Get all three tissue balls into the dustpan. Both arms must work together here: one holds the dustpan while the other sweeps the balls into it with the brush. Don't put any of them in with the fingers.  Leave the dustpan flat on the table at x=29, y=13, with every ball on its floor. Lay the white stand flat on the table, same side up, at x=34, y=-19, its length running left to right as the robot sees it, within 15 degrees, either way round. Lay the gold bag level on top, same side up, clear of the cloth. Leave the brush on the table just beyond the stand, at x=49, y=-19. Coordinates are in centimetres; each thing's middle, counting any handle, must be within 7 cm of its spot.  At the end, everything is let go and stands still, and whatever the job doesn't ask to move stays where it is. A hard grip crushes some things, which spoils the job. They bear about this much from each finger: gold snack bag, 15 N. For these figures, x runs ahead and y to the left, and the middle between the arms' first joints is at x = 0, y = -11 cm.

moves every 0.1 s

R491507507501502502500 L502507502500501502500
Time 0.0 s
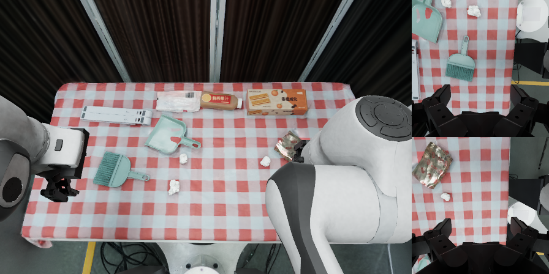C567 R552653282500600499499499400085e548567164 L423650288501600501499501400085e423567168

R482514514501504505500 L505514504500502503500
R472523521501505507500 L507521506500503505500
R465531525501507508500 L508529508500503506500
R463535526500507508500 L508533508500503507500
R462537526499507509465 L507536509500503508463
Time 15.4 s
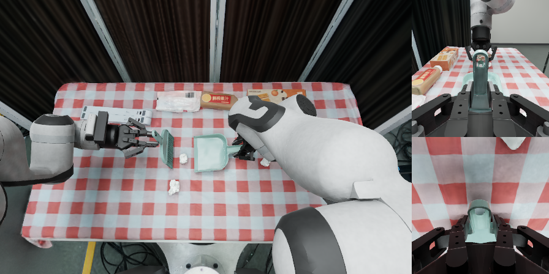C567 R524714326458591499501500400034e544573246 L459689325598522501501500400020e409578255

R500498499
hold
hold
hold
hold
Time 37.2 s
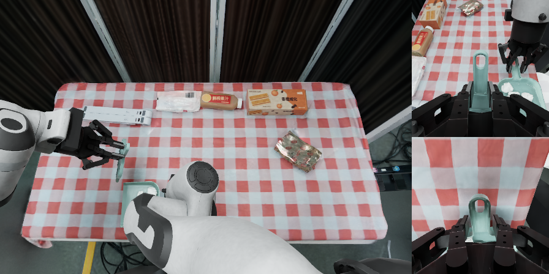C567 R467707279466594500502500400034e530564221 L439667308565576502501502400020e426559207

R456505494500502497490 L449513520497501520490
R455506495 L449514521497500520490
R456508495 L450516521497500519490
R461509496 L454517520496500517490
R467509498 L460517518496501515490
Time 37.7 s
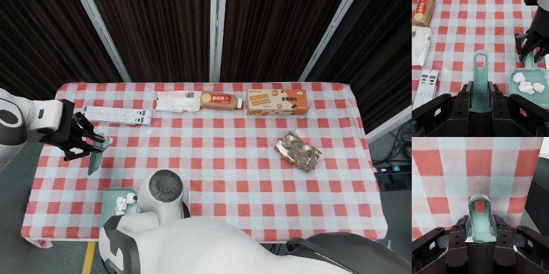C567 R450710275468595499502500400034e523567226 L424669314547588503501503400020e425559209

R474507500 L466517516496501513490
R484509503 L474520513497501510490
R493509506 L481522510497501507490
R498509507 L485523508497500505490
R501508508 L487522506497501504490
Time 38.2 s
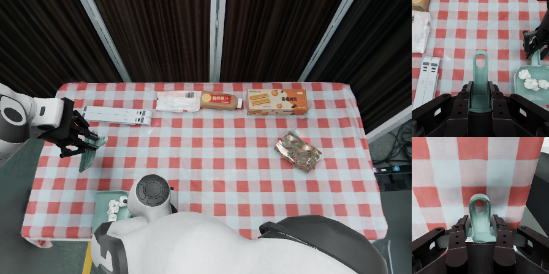C567 R444714274468595499501500400034e519570230 L418673316541591503501502400020e423559213

R500507507 L487521506497501504490
R500506507 L488520505497501504490
R499505506 L488520505498501504490
R499505506 L488519504498502504490
R499502505 L489517503498502504490
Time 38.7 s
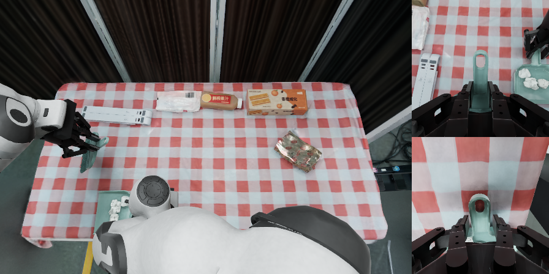C567 R444717274469595499500499400034e517572232 L418676317541591502502502400020e422560216

R499500505 L489514503498502504490
R499499504 L490512502498502504490
R500499504 L490511502498502504490
R500499504 L490511502498502504490
R500499504 L490511502498502504490
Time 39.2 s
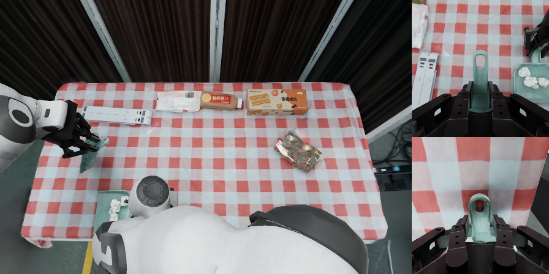C567 R444718274469595500500500400034e517573233 L417678317539592502501501400020e422560217

R500499504 L491510502498501503490
R500499504 L494507503
R501499503 L497503504
R502499503 L499499504
R502499502 L500497503
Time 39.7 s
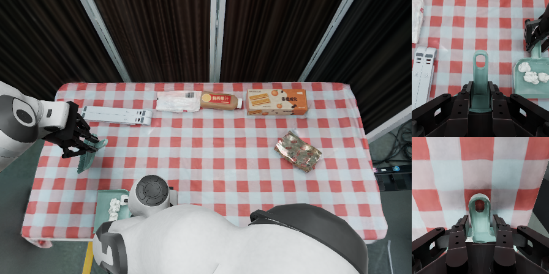C567 R443717275469595500501501400034e517573233 L415680318537593500501500400020e421560219

L500497500
L500498498
L501499497
R500499498 L501499497
R500499498 L501499497
R500499498 L501499497
R500499498 L501499497
R500499498 L501499497
L501499497
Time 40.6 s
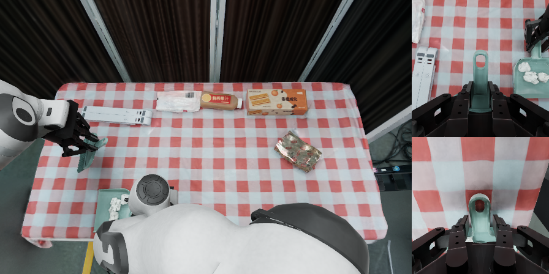C567 R444717276469595500500500400034e517573233 L415680318537593500501500400020e421560219

L500499498
L500499498
hold
R501499499499500499522
R501499499499500499522
R501499499499500499522
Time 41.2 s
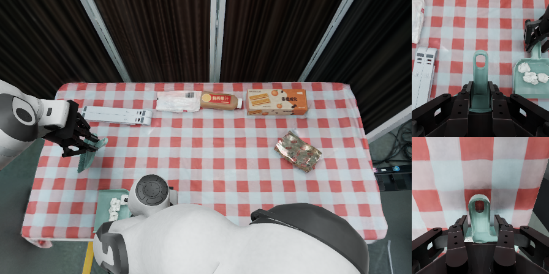C567 R443717275469595500500500400045e517573233 L415680318537593500501499400020e421560219

R501499500500499499517
R501499500500499499505
hold
R500498500
R499498500
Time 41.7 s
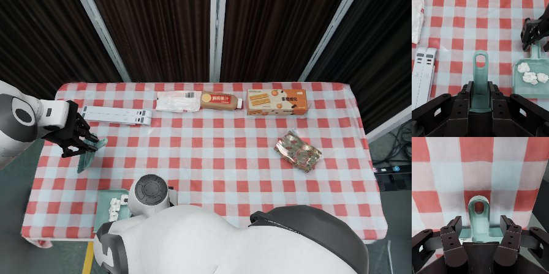C567 R444718275470595500501500400056e517573233 L415680318537593500501500400020e421560219

hold
hold
hold
hold
R502489501
R504477501
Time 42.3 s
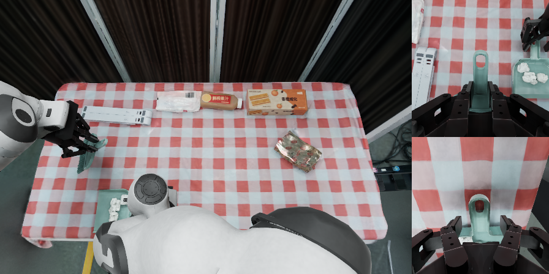C567 R444716275470595499501500400056e518572231 L415680317537593500501500400020e421560219

R514467505500499500500
R524462508500497501500
R532463508501496500500
R543472511501493500500
R549480513502491499500
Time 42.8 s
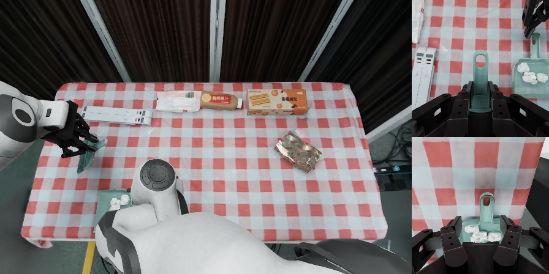C567 R450704279469595498504499400056e525566224 L415680317537593500501500400020e421560219

R553487516501490499500
R541493512501492500500
R540494512501492500500
R540494512501491500500
R544493513501490500500
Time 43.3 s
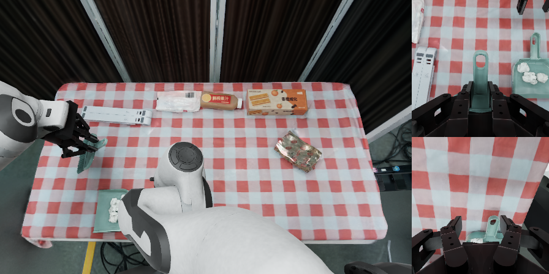C567 R465701285470595495513499401056e532563220 L415680317537593500501500400020e421560219

R536494511501491500500
R539493512501491500522
R540494513501490500522
R545494515502489500522
R537496512502491501510
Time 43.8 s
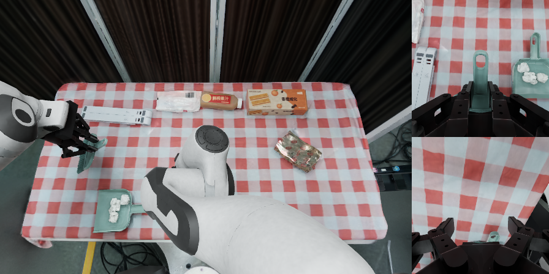C567 R479698291471595492522499402078e537562218 L415680317537593500501500400020e421560219

R539497512502492501500
R540498512501491500500
R544498514501489500500
R536498511501491500500
R536498514501491501500 L508502502500500501490
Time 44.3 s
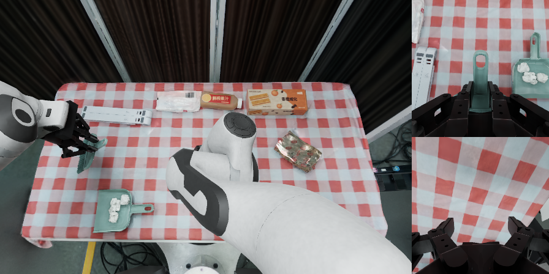C567 R493697296472596490530499405078e540561218 L415680317537593500501500400020e421560219

R537498516501490501500 L517505502500500503490
R540499519501489501500 L524507503500500505490
R532499516501491501500 L522507502500500505490
R533500518501491501500 L528509502500500506490
R535502519501490501500 L532511501500500508490
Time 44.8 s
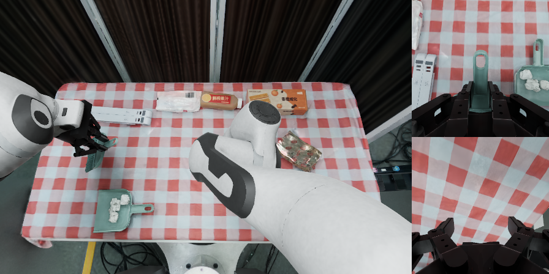C567 R506696301473596488539499408078e543561219 L423681319534594500500500400020e423560219

R539503521501489501500 L537513502500500510490
R532504519500491501500 L531510501500500509490
R533506520500491501500 L533511501500500509490
R535508522500490501500 L533512502500500509490
R539509524500489500500 L537514503500499510490
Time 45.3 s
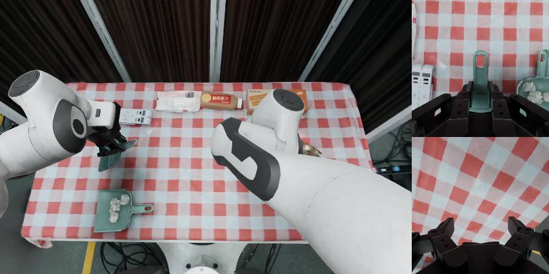C567 R520694306474596487547500412078e545562221 L436684319524597499500499400020e425560219

R531509521500491501500 L531512503500499508490
R533509522500491501500 L533514504500500508490
R535509523500490501500 L535516505500500509490
R540508524500489501500 L539518506500500510490
R532508521500490501500 L533516506500499507490
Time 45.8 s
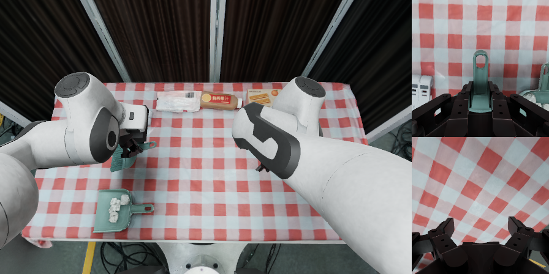C567 R534695312476596485554500416078e547563226 L449688319513599500500500400020e428561221

R533509522500490501500 L536515508500500506490
R535509523499490501500 L537515510500500507490
R539510525499489501500 L542515513500499508490
R531510522500491501500 L537513513500499506490
R534511523500490501500 L540515513500500505490
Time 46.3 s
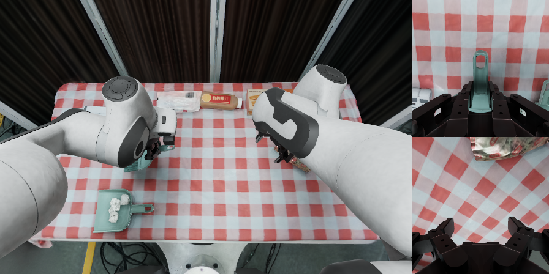C567 R547695317478596483561500421078e549565232 L461691319502600500500500400020e429562226

R535512523500489501500 L540516513500500506490
R539512524500488502500 L544517513500499507490
R531512521500490502500 L538515511499499505490
R534513522500490502500 L540515510498499506490
R536514523499490501500 L540516510498500507490
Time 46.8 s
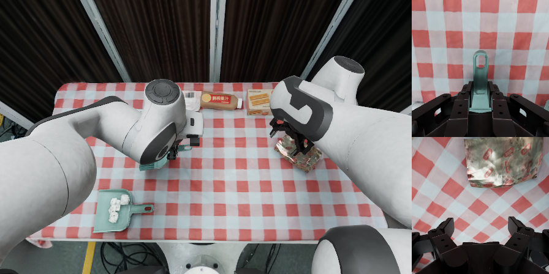C567 R560696323480596481568499427078e552568238 L474695320494600501500501400020e432565235

R540515526499489501500 L543516511498499509490
R531514522500490502500 L536514511499499507490
R533515523500490502500 L538516511499499507490
R535516524500489502500 L537519512499499508490
R540516525500488502500 L540521513499499510490
